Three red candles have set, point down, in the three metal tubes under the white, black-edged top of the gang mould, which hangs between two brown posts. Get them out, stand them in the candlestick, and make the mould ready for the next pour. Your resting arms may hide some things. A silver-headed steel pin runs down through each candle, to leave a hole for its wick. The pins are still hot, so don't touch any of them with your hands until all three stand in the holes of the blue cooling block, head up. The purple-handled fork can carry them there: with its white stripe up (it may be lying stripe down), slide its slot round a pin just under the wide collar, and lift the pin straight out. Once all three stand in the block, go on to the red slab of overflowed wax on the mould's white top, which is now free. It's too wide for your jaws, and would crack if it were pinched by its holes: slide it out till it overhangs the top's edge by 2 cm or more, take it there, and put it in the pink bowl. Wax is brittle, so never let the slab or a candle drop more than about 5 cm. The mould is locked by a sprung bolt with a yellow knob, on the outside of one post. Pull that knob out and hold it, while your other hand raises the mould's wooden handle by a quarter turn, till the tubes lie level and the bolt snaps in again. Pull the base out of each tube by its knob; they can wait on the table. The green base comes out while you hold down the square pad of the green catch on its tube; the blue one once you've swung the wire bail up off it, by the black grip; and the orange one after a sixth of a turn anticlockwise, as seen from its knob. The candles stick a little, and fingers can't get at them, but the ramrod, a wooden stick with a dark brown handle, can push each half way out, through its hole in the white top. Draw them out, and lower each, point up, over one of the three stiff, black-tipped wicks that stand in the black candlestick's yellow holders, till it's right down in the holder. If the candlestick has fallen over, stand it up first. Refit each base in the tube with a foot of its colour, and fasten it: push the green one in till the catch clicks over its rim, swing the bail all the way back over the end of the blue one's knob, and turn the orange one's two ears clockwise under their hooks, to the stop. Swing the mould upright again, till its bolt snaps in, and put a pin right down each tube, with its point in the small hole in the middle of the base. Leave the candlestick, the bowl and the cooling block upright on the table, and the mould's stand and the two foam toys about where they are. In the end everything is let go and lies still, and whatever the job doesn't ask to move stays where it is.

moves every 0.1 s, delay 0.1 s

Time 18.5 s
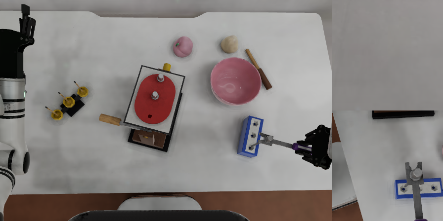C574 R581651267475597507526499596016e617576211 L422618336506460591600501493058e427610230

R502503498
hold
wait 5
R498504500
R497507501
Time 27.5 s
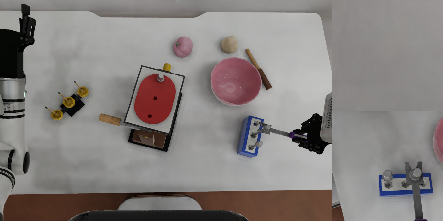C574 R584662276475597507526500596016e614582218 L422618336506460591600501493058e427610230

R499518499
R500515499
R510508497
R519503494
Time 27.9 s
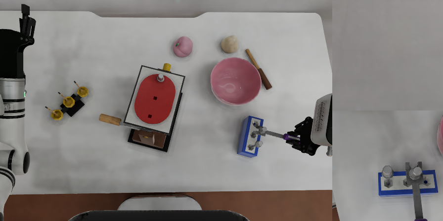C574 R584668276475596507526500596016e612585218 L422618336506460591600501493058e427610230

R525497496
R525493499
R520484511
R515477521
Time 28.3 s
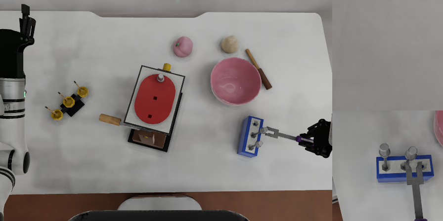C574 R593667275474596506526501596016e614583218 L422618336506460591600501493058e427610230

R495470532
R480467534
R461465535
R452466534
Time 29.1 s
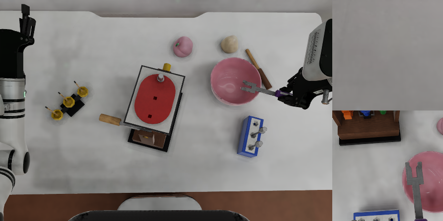C574 R568643299475597507528501596016e606575245 L422618336506460591600501493058e427610230

R434488517
R431495510
R435508499
R439517492501497500490
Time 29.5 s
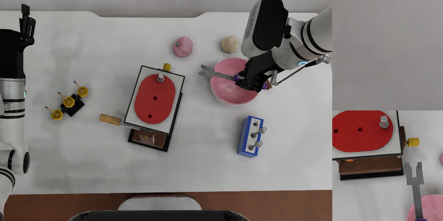C574 R545639305475597506528501596016e595574258 L422618336506460591600501493058e427610230

R459519489
R472515490
R489508495
R495502497
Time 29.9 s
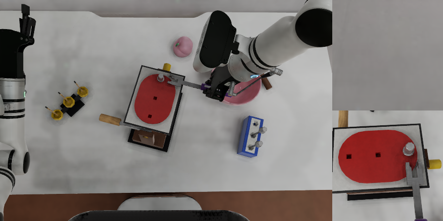C574 R527646301475597507525500597016e586579262 L422618336506460591600501493058e427610230

R501500501
hold
R495501502
R490502503
R485501503
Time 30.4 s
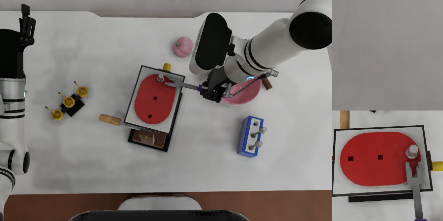C574 R525647302475597507525500597016e584580262 L422618336506460591600501493058e427610230

R484500503
R485499503
R486499503
R492496502
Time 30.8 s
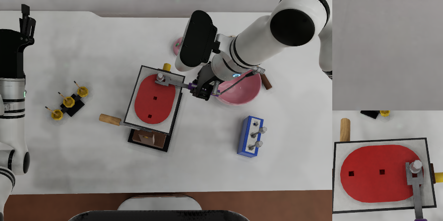C574 R520647303475597507525500597016e580579264 L422618336506460591600501493058e427610230

R497492501
R500486500
R500481501
R500469501
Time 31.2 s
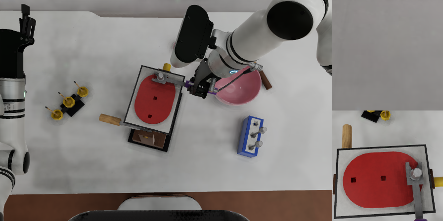C574 R518644303475597506525500597016e579578266 L422618336506460591600501493058e427610230

R500460501
R500453503
R500451502
R500455502
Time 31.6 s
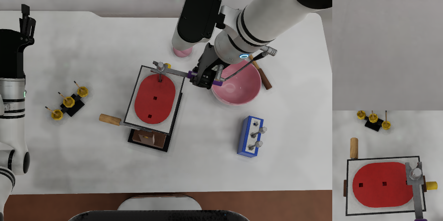C574 R518630303475597506525501597016e578570269 L422618336506460591600501493058e427610230

R500461501
R507474499 L503500501498500502500
R513483498 L506499501495500505500
R528494494 L512499500492500509500e488506456
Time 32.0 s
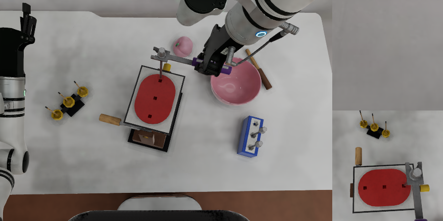C574 R520614303475597506525500597016e579561271 L423618337508462592600503493058e426611226

R538500490 L514499500489501512500e483501457
R549509487 L519499501485503516500
R553514486e546506471 L520498500483503521500
R556521486e546508466 L525498498481505523494
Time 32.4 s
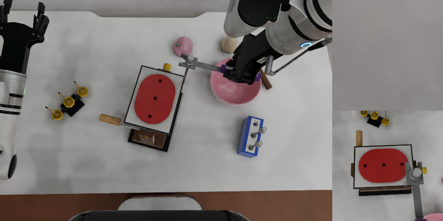C574 R535616298474596507524500597016e590563264 L431617338516481597597521488058e419611210

R555525486 L525500498480506524494
R552529486499503500490 L526500496480508525493
R550532486 L526500495480509525500
R548534487 L528501493480511527495
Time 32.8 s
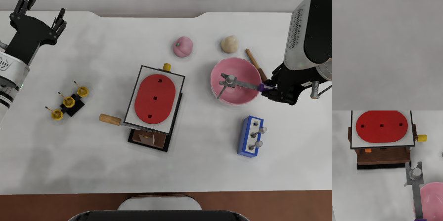C574 R556626293474596507525500597016e606568250 L443619337526517595584544469051e403600210

R547536486 L529502492479512528500
R545537487 L529502489479514528494
R545538487 L529501489480515527495
R538535489 L528502488481515525493
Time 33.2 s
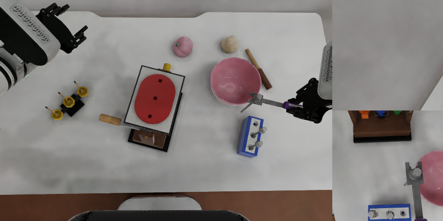C574 R574641288475597507525500597016e613574236 L455623331528557577557554439046e389573236

R532531490 L529503486481516523495
R521522493 L530507481480517521493
R515516494 L532510478479518520495
R506508497 L534516471478519519492
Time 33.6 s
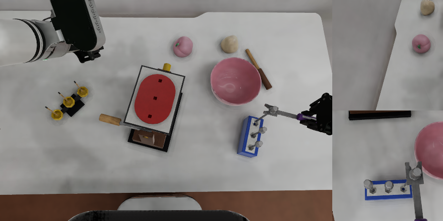C574 R586651285475597507526500597016e614577228 L466628323520585549522545413038e402551259

R502503498 L536521466477520518494
L533525461476520515492
L532527459477519513495
L522522467483514509495
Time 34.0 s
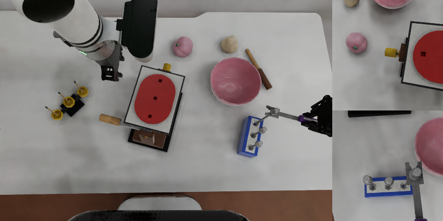C574 R587653285475597507527500596016e614578227 L477637309506599515486515402030e425549271

L517516475488509505500
L507508489495504503500
L503503496
hold
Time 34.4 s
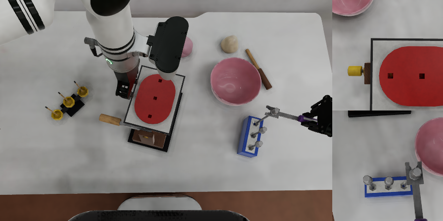C574 R587653285475597507527500596016e614578227 L483643301500600500475500403027e438552274

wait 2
R500504500 L500507499
R500507499 L500514499
R501512499 L500515499
R501515499 L500512499
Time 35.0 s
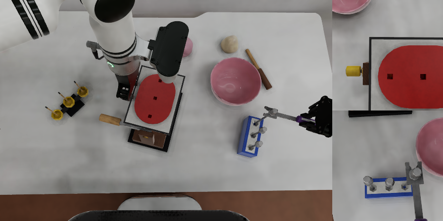C574 R586654285474596507526500597016e614579227 L483645301500600501474500403027e438554274

R501519499 L500506500
R501521500 L501503499
R500522500 L501501500
R500521500
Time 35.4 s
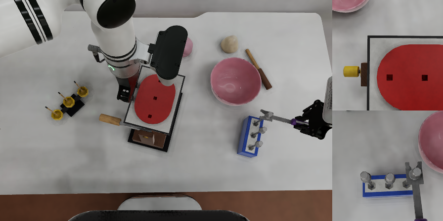C574 R586662285475596507526500597016e612582226 L483648300500600500474500403027e438555274

R500517499
R501514499
R509508497
R518503495
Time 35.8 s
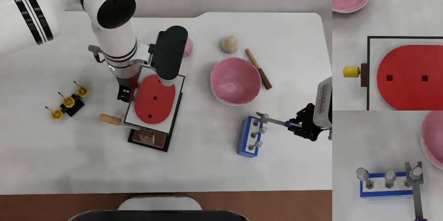C574 R586668285474596507526500597016e611585226 L483648300500600500474500403027e439556274

R525502494500503499490
R528503494500504499490
R530517492500513499490
R532530493500523499490
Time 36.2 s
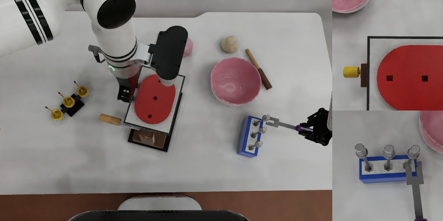C574 R594669282475597507527500596016e612584224 L483648300500600500474500403027e439556274

R525541486499527500490
R517544484500527501490
R508539487500518501490
R504532492500509500490
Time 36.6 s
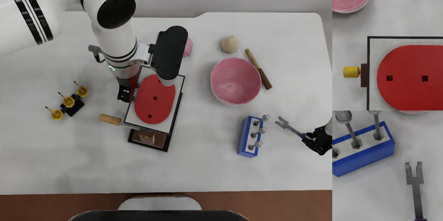C574 R604686278479597516561500579016e609591216 L483648300500600500474500403027e439556274

R501522498
R501517498
R500508500500500500517
R500502500499500500517
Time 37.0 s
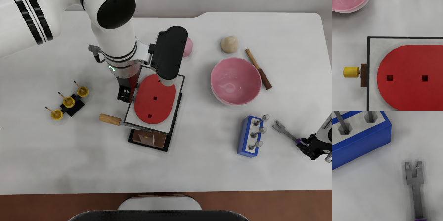C574 R605694276480596517565500576016e606594215 L483648300500600500474500403027e439556274

R501500501500500500514
hold
hold
hold
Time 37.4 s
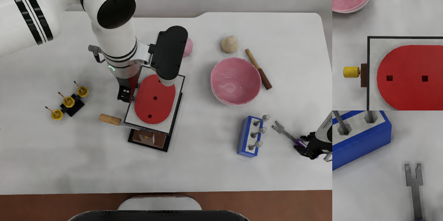C574 R605694277480596517565500576031e605595216 L483648300500600500474500403027e439556274

hold
L500501500
L500502500
L500503500
L500503500
L500503500
L500500500
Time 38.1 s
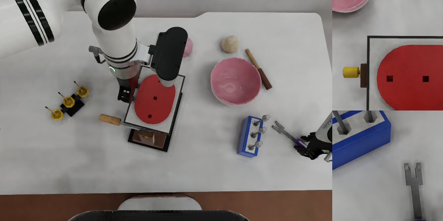C574 R605694277480596517565500576031e605595216 L483649300500600500474500403027e439556274

hold
L500499500
L500498500
L500497500
L500498500
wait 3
R502489498 L505499498
R504479496 L509500497
R496466498500503504500 L514501495
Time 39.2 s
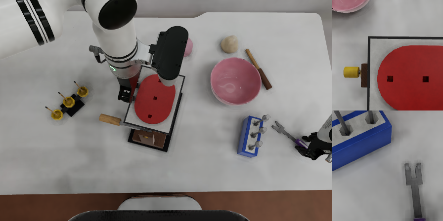C574 R605692276480596517565500576031e606594214 L484649300500600500475500403026e439556274

R486458499501507508500 L516501495
R470451503501512515500 L517500495
R458449504500516520500 L517500496
R448452508499518525500 L516500496
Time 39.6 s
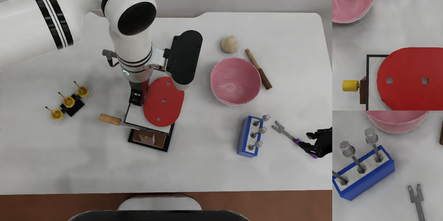C574 R596674277467592522575511565031e609590208 L490649298500600500475500403026e444556274

R444456507498519527500 L515500496
R439461508497521530500 L509500497
R436465508497520532500 L503501499
R435470508494518534500
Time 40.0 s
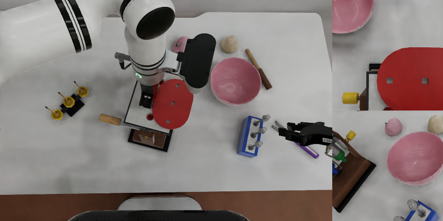C574 R573656281441574533579545541031e607593203 L494649297500600500474500403026e448556273

R433472509491516536500
R431478509488513537496
R430484509487511538500
R432493509487509537500
